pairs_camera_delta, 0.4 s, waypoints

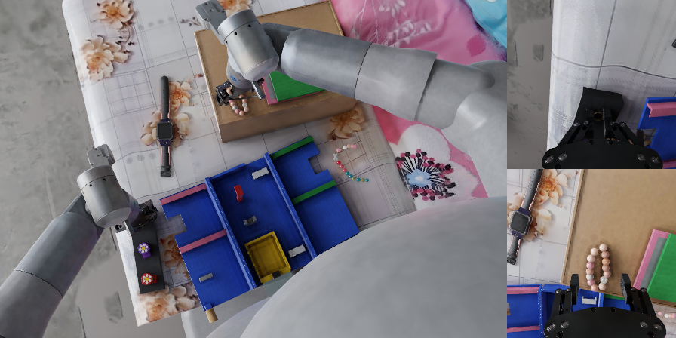R -30 -149 930, -9 10 99, 88 -46 13, 51. L -238 110 1001, -1 26 97, 89 -45 13, 11. Camera 1026, 0 -26 -96

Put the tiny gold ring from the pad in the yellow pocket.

R: position x=+0 y=+0 z=+0 grip=+1 | L: position x=+2 y=-3 z=-25 rotation rx=-0.3 ry=+0.5 rz=+0.2 grip=-3
